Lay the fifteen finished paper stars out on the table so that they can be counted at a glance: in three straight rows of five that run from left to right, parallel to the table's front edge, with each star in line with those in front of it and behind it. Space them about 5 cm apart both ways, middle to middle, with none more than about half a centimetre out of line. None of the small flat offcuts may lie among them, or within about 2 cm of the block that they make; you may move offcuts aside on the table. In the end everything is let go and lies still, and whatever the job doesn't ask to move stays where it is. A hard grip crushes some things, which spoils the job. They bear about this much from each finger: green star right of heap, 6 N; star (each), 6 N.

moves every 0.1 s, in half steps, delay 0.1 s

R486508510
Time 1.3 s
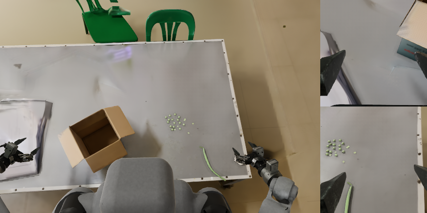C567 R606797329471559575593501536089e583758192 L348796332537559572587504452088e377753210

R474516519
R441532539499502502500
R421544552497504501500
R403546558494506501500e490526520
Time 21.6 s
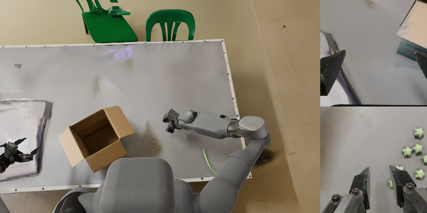C567 R521855371471594515549501587028e599723318 L348796332537559572587504452088e377753210

R513508517502492501500
R504504505
R495500497
R494500499
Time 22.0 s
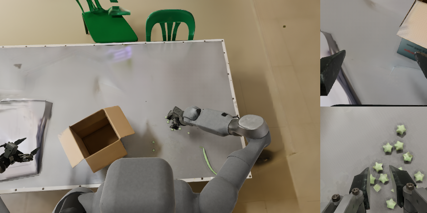C567 R523856373470594515546501589028e599722319 L348796332537559572587504452088e377753210

R494500499
R497500498
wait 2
R498514499
R498528499
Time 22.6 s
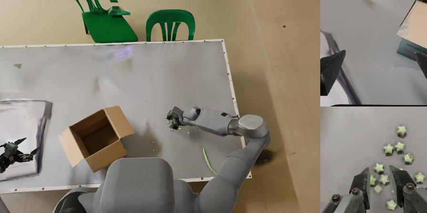C567 R523856373470594515546501589028e598722319 L348796332537559572587504452088e377753210

R502532497500500500495
R504526498500500500495
R504518500500500500495
R502512501500500500495e488496511
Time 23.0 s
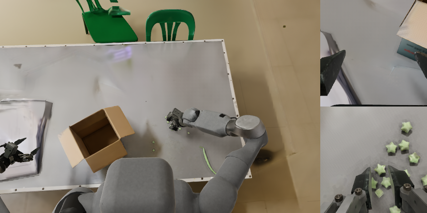C567 R523861373469594515546501589024e597725320 L348796332537559572587504452088e377753210

R500508500500500500495e488490511
R503504502501500498495
R504500505501500498495
R502500504501500498495
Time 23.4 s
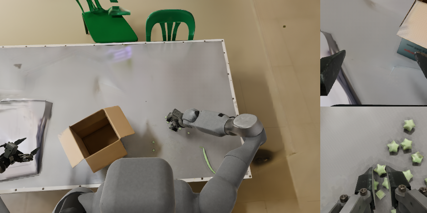C567 R523862373469594515546501589017e595724321 L348796332537559572587504452088e377753210

hold
hold
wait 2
R502488501
R502474501
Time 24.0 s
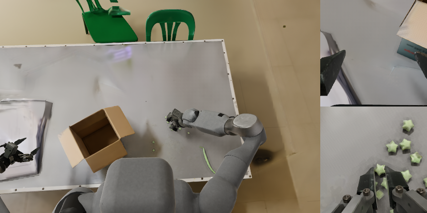C567 R523862373470594515545500589015e596723321 L348796332537559572587504452088e377753210

R490470482499508502500
R482476465499518502500
R458484424499532502500
R442488393499544502500
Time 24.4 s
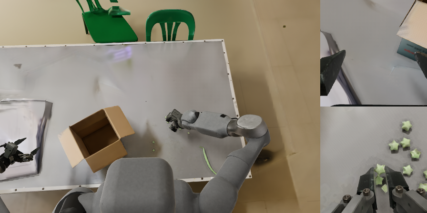C567 R521857369474594521559498581015e599725318 L348796332537559572587504452088e377753210

R427496367497546505500
R426498369497546505500e495568478
R428502373497548505500e480580483
R424504373497546505500
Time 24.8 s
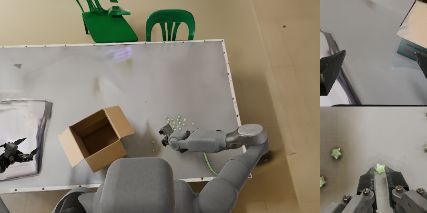C567 R511856349482594529582498558015e600735313 L348796332537559572587504452088e377753210

R429508379497544505500
R434510386495540504500
R450512417495528504500e460578473
R464512445497516505500e474558474
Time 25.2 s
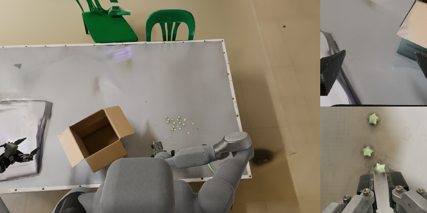C567 R500858328490594533595499530015e591751311 L348796332537559572587504452088e377753210

R484508476499510502500
R492504490
hold
hold
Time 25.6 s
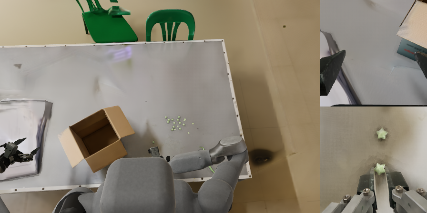C567 R497859323491594533597500525015e588757308 L348796332537559572587504452088e377753210

hold
R500506500
R501514498
R499514497
R499510497
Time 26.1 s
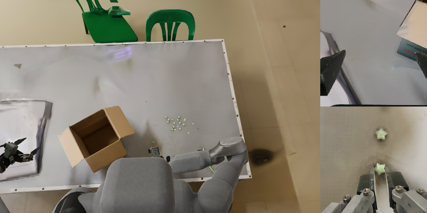C567 R497861323491594533597500524015e588758308 L348796332537559572587504452088e377753210

R499506497
hold
R499502497
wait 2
R499500497500498500513
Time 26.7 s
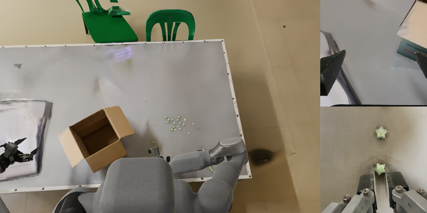C567 R497862323491594533597501524015e588758308 L348796332537559572587504452088e377753210

R498500499500500500513
R500486500500500500510
R500474500
R507468523497508501500
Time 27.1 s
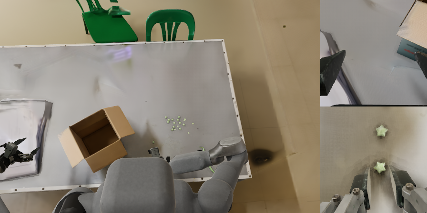C567 R497860322491594533597501524028e588757308 L348796332537559572587504452088e377753210

R515468544494516501500
R532470593493534503500
R545478625489548503500
R552482648489554503500
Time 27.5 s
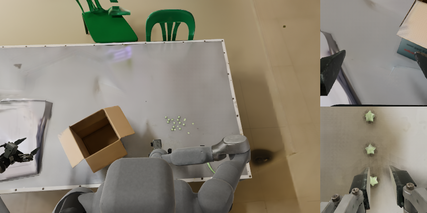C567 R503856335496597525600503503028e590754310 L348796332537559572587504452088e377753210

R551484649489554503500
R553492646487554502500
R551494645487552502500e472504518
R547498633489548503500e464508520
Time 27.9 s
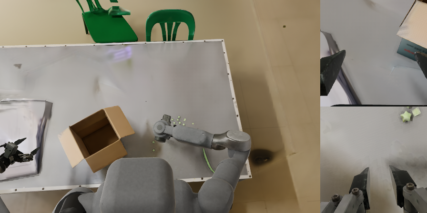C567 R512854362502599515594503466028e588752313 L348796332537559572587504452088e377753210

R544502619489546503500
R533506584493532500500
R521506560496522500500
R507506523497510501500
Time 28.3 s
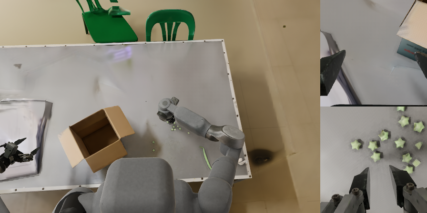C567 R519856379504600508583501444028e582752317 L348796332537559572587504452088e377753210

R503498511
R501496503
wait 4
R502512501
R500526500
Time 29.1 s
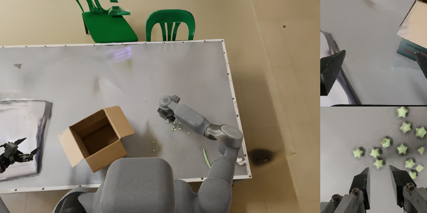C567 R519856381504600508582502443028e580753317 L348796332537559572587504452088e377753210

R499532497498498499495
R497530493498498499495
R499520494498500499495
R501516494498500499495
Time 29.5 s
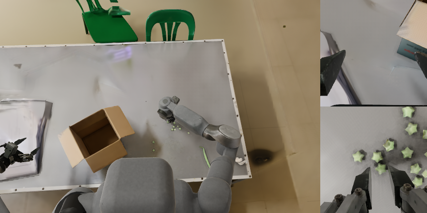C567 R519860381504600508582501443024e579754317 L348796332537559572587504452088e377753210

R500510496500500500495
R499508494500498500495
R499506494498498499495e499492506
R500506496498500499495e499492506
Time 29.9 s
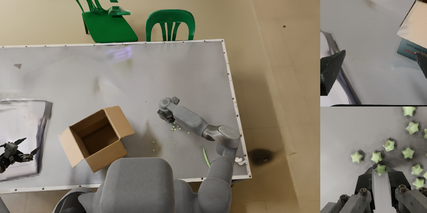C567 R519862380504600507582501443017e578754317 L348796332537559572587504452088e377753210

hold
hold
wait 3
R498488499
R498476499
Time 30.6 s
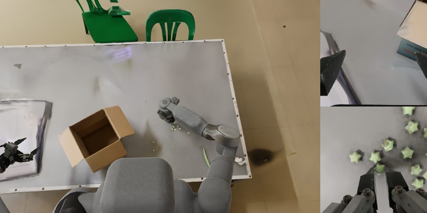C567 R519862380504600507582501443015e579753318 L348796332537559572587504452088e377753210

R494468482500492500500
R490468463502486501500
R474480420502472501500
R466492385500462500500
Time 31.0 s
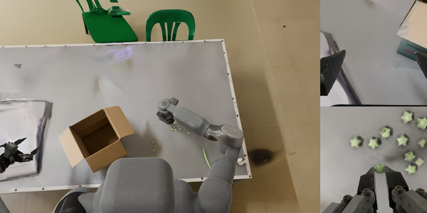C567 R516856373503600509587502452015e583752316 L348796332537559572587504452088e377753210

R461508370497460501500
R464512379498462499500
R476514414498474499500
R484518443497484501500
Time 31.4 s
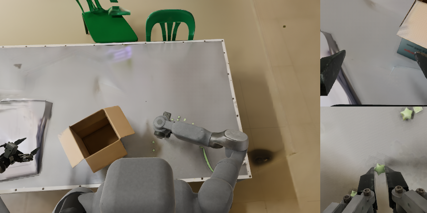C567 R509858351501600509597501474015e587753313 L348796332537559572587504452088e377753210

R498510477500492500500
R502504489
hold
hold
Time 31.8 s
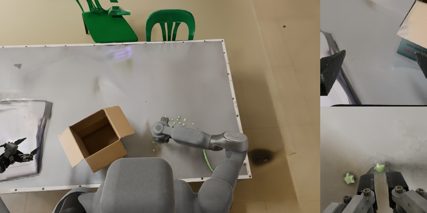C567 R508859348501600509597501477015e587754312 L348796332537559572587504452088e377753210

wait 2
R503506499
R502514501
R503516499
R501512498
R498506499e495494508
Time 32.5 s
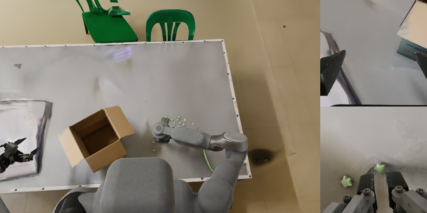C567 R509861348501600509597501478015e587754312 L348796332537559572587504452088e377753210

Re496492510
R500498504
R498498503
hold
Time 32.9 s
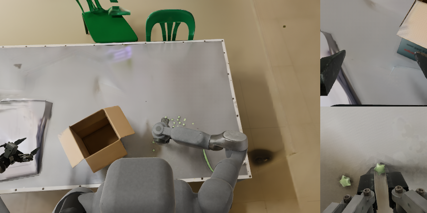C567 R508862348501600509598501478015e587753312 L348796332537559572587504452088e377753210

R499498502500500500514
R501498503500500500514
R501486503500500500510
R500474500
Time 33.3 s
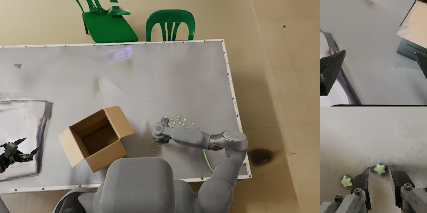C567 R508861348501600508597501478027e587753313 L348796332537559572587504452088e377753210

R502466520502496501500
R506466539503490499500e505468519
R517472579506482499500e501462524
R524480609507474500500
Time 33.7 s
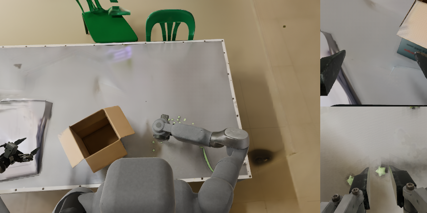C567 R509856353500600509599501484028e587749315 L348796332537559572587504452088e377753210

R528488621508472498500
R527494620508472498500
R524500609508476498500
R527504601508478498500
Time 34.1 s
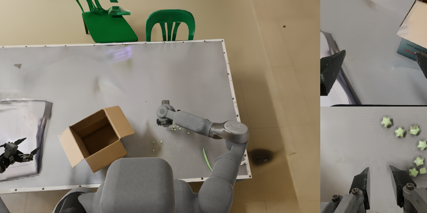C567 R513854375498599514600502505028e585743320 L348796332537559572587504452088e377753210

R521510569504484498500
R516512543501492498500
R506510518
R503504507e495486508
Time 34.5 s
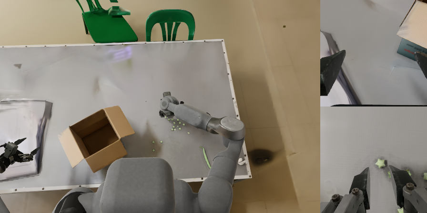C567 R516856388496599517599501515028e582741323 L348796332537559572587504452088e377753210

Re497486508
hold
hold
hold
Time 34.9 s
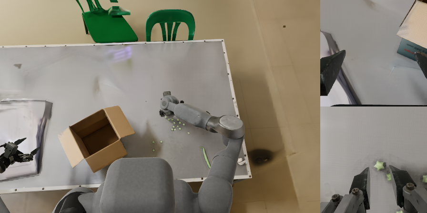C567 R516856389497599516599501515028e581740324 L348796332537559572587504452088e377753210

hold
R501514498
R501528498
R502530497500500500495
R500526496500500500495e485488512
R501516498500502500495e485478517
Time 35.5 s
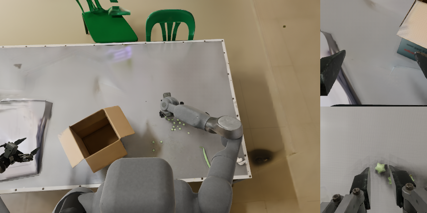C567 R515861388495599516599502515025e579741324 L348796332537559572587504452088e377753210

R505508503500500496495
R504504505501500498495
R502504501500500500495
R504502500500500500495e493478512
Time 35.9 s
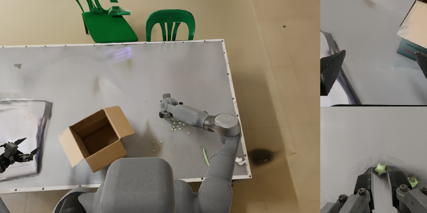C567 R515862389496599517599501515020e578739326 L348796332537559572587504452088e377753210

R506502499500500500495e491474515
R505500503
hold
hold
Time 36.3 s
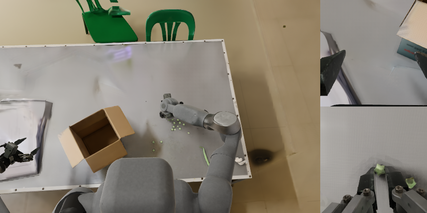C567 R516862389496598517599501515015e577736328 L348796332537559572587504452088e377753210

hold
hold
R500486500
R500474500
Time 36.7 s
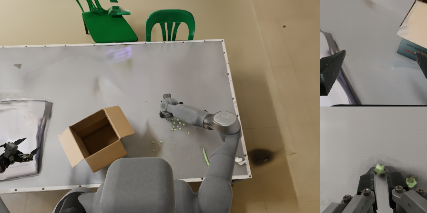C567 R516862388496599517599501515015e577736328 L348796332537559572587504452088e377753210

R499470483501506498500
R496474465500512500500e520480498
R484484424499520502500e529496487
R489490397500530500500
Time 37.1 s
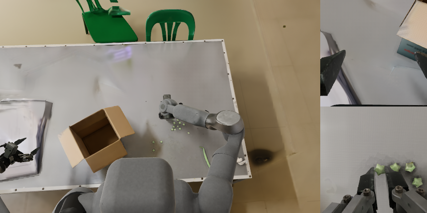C567 R515857384498598518600501507015e580733327 L348796332537559572587504452088e377753210

R480498372496532502500
R479500371496532502500
R478504376499534502500e523552463
R479508374499534502500e518560459
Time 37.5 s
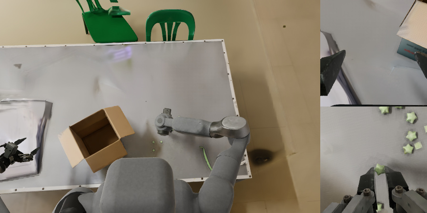C567 R513856362503598518598500482015e586737323 L348796332537559572587504452088e377753210

R477512378496532502500
R480512389496528502500
R484512424498518503500
R488512448499510502500
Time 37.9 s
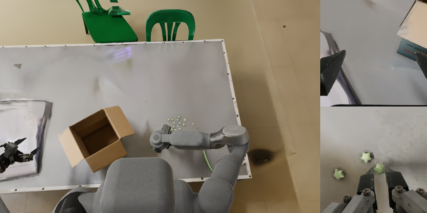C567 R510859339506599516591501459015e587747317 L348796332537559572587504452088e377753210

R496506476
R497504486
R500502496
hold
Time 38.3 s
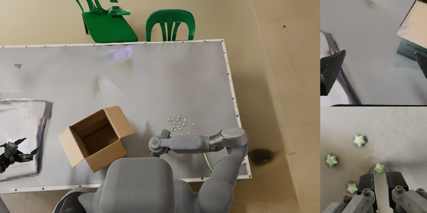C567 R509859336507598516590501457015e587749316 L348796332537559572587504452088e377753210

hold
R500508496
R499514497
R500514500
R502510501
R500506500
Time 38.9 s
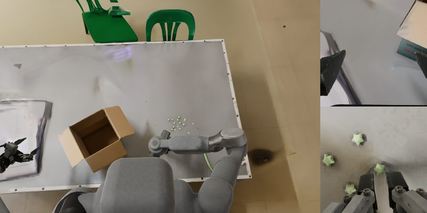C567 R509861336507598516590501457015e586750316 L348796332537559572587504452088e377753210

Re497492508
Re497492508
R502500504
hold
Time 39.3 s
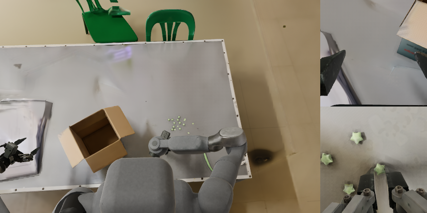C567 R509862335507598516590501457015e586749316 L348796332537559572587504452088e377753210

hold
R501500503500500500513
R501498503500500500513
R500486500500500500510
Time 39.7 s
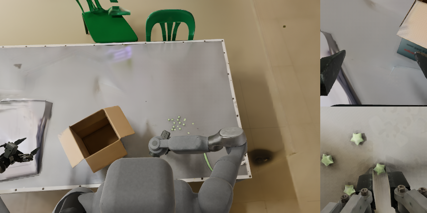C567 R509862336507598516590501457025e586749316 L348796332537559572587504452088e377753210

R500474500
R505468522499508502500
R509466546498516503500
R524470595498530503500e507482507
